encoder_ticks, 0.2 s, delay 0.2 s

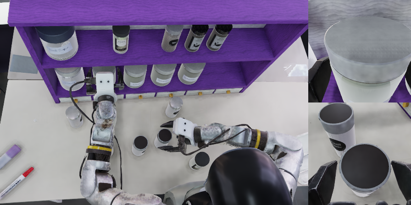R joints -52 -52 68 -24 55 23 8, 227 40 65, 18 80 -57, 97 -22 0, 65. L joints -32 35 -12 11 -39 18 12, 445 207 118, 98 0 -19, 0 -100 0, 80. Camera 13 201 859, 38 -17 -91, -12 -98 13
1454,1453,2817,1775,2672,2308,2136,65,1689,2452,1909,2168,1601,2256,2190,80

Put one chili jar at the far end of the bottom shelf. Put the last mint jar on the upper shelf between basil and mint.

1458,1454,2822,1807,2643,2273,2192,71,1703,2454,1913,2147,1598,2260,2203,81
